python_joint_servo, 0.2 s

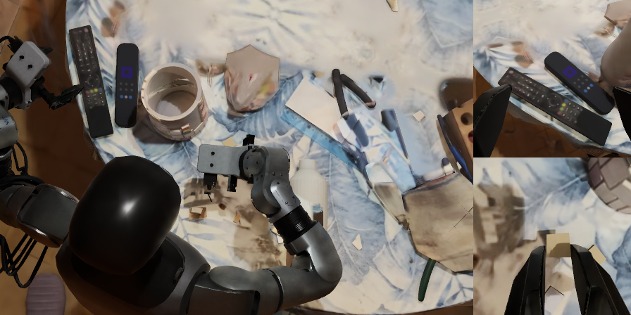R joints -49 -41 45 -21 -8 34 71, 218 -24 36, -6 50 -86, 94 33 12, 19. L joints -5 49 53 -43 1 84 -83, 223 281 163, 74 -30 -60, -37 -93 1, 82. Camera 31 -146 1291, 16 8 -98, 44 -90 0
right.servo_j([-0.854, -0.711, 0.784, -0.374, -0.139, 0.600, 1.240])
right.gripper.move(0.019)
left.servo_j([-0.084, 0.858, 0.924, -0.744, 0.018, 1.470, -1.440])
left.gripper.move(0.082)

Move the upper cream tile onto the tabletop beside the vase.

right.servo_j([-0.618, -0.757, 0.721, -0.570, -0.001, 0.781, 1.039])
right.gripper.move(0.007)
